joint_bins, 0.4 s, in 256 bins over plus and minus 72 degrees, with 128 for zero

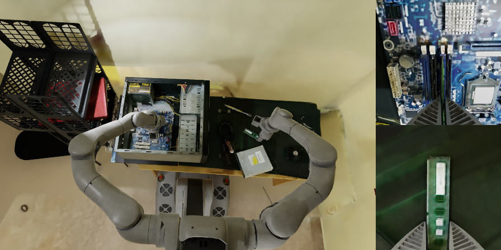R joints 18 -53 -123 -82 45 -43 39, 500 -378 18, 1 0 -100, 88 -48 0, 28. L joints -13 57 113 -100 51 -25 -44, 555 229 54, 34 -3 -94, 3 100 -2, 2. Camera 51 58 1377, 35 0 -94, 4 -100 2

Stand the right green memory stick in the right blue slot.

140 122 126 116 126 121 133 48 127 123 127 137 123 121 129 0
